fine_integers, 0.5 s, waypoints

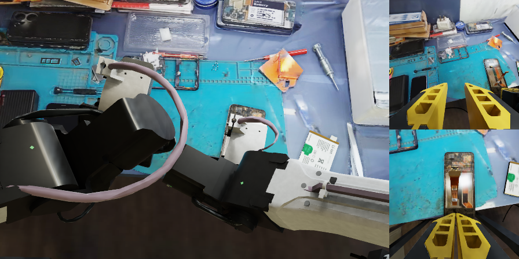R 189 -96 50, 48 -10 -87, -19 -98 1, 0. L 238 68 169, 71 -16 -69, -22 -97 -1, 28. Camera 2 0 702, 37 -4 -93, 2 -100 5
18858,-9593,4956,29687,-2719,7754,0,23762,6821,16881,27957,-3248,12053,2779

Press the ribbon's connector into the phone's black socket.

23720,-10233,3204,30670,-2622,4087,0,23762,6813,16902,27957,-3221,12059,2784
